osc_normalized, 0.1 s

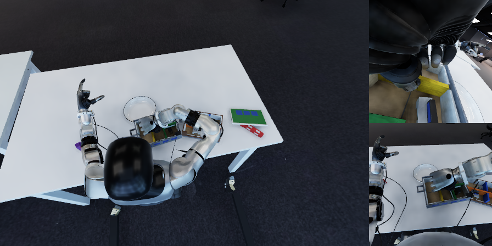R 252 -20 116, 35 -3 -93, 17 -98 10, 7, tips -9 -87 129, -10 -106 128, 0 -81 80, 14 -82 76, 29 -85 72. L 463 228 197, 71 -70 -3, 63 62 46, 88, tips -18 37 135, -21 148 127, 0 80 79, 14 84 74, 31 84 74. Camera -142 -125 831, 50 -6 -87, -14 -99 0

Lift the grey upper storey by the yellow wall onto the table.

[-0.035, 0.088, -0.036, 0.006, 0.021, 0.045, 1.00, 0.000, 0.000, 0.000, 0.000, 0.000, 0.000, 0.000, 0.000, 0.000, 0.000, 0.000, 0.000, 0.000, 0.000, 0.000, 0.000, 0.000, 0.000, 0.000, 0.000, 0.000, -1.00, 0.000, 0.000, 0.000, 0.000, 0.000, 0.000, 0.000, 0.000, 0.000, 0.000, 0.000, 0.000, 0.000, 0.000, 0.000]
